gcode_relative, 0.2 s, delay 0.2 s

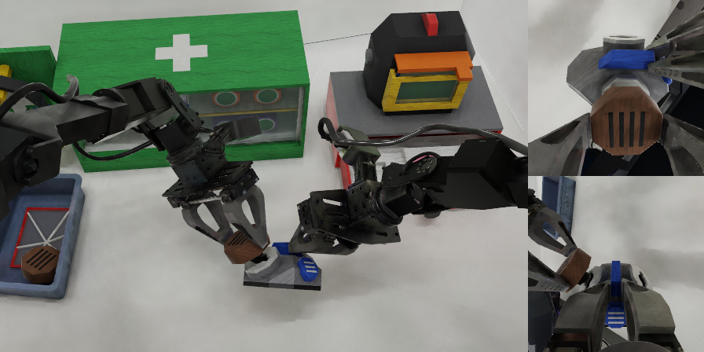R 228 -12 154, 9 63 -77, 15 -77 -62, 12. L 233 61 172, -54 -47 -70, -38 -61 70, 56. Camera -104 59 826, 55 -4 -83, -7 -100 0

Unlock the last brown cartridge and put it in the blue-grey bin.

T1 G91 G1 X0.0 Y0.0 Z0.0 A0.0 B0.0 C0.0 S0.0
T2 G91 G1 X-0.5 Y0.5 Z-0.5 A0.0 B0.0 C0.0 S14.9
